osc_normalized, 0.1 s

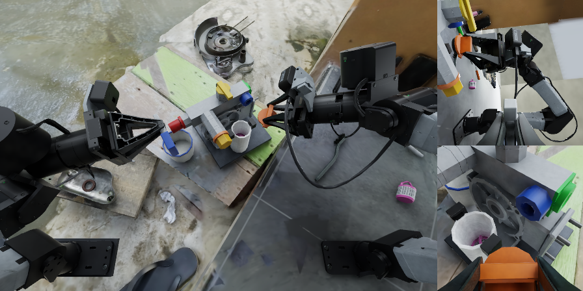R 305 -122 291, 26 79 -56, 95 -31 1, 40. L 219 105 383, 32 -95 -1, -9 -4 99, 10. Camera 54 0 692, 39 0 -92, 0 -100 0

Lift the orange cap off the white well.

[0.013, 0.015, -0.083, 0.011, 0.004, -0.046, 1.00, 0.000, 0.000, 0.000, 0.000, 0.000, 0.000, 1.00]
